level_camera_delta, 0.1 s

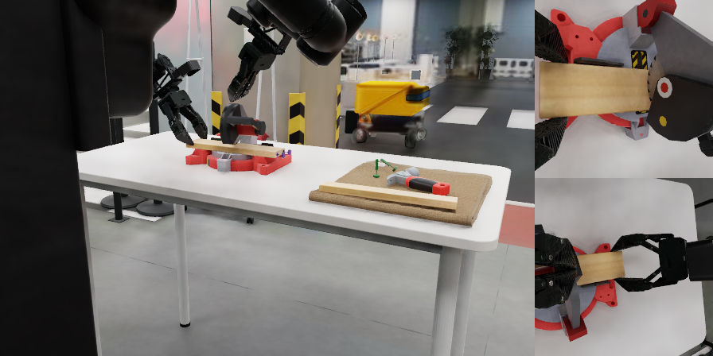R -91 162 1344, -48 82 33, 57 0 82, 0. L -199 299 1411, 51 82 -26, -46 0 -89, 61. Camera 349, 0 27 96, 100 0 0

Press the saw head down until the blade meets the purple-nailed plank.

R510481521500501499500 L500500500500500500459
